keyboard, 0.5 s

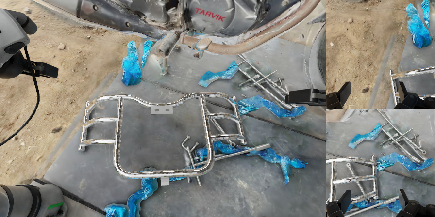R 359 378 223, 0 89 46, 100 4 -7, 83. L -350 378 317, -13 87 49, 98 18 -8, 83. Camera 697, 0 88 47, 100 0 0

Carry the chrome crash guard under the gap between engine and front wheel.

R> a53 f47 w6 q2 j2 x9 L> d52 f48 s19 q2 j7 x9
